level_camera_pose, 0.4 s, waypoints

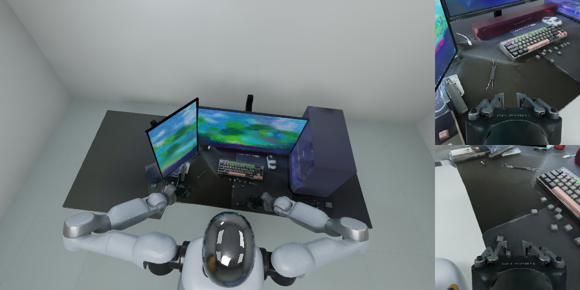R 208 1384 499, -59 71 37, 54 0 84, 30. L -126 1306 551, 51 64 57, 75 -1 -66, 25. Camera 1426, 2 83 55, 100 -3 0
R552846375441571537554500584030 L469826388551564557575499434025

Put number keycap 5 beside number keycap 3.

R542847398438571533547500588031 L469827388551564557575499434026
